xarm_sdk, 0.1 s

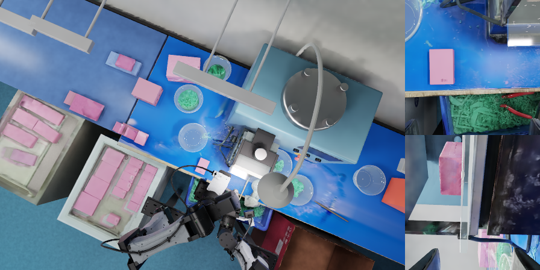R 233 -14 144, 99 13 -3, -2 -8 -100, 44. L 236 93 269, 41 0 -91, -1 -100 0, 67. Camera 307 173 1174, 9 4 -100, 40 -92 0
right.set_servo_cartesian([232.6, -14.5, 144.0, -91.5, -4.2, -82.2])
right.set_gripper_position(379)
left.set_servo_cartesian([235.5, 93.1, 268.9, -179.8, -24.0, -0.7])
left.set_gripper_position(581)

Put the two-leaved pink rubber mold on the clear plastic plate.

right.set_servo_cartesian([229.8, -19.5, 149.9, -90.8, -1.1, -83.2])
right.set_gripper_position(387)
left.set_servo_cartesian([235.5, 92.9, 268.9, -179.8, -23.9, -0.7])
left.set_gripper_position(586)
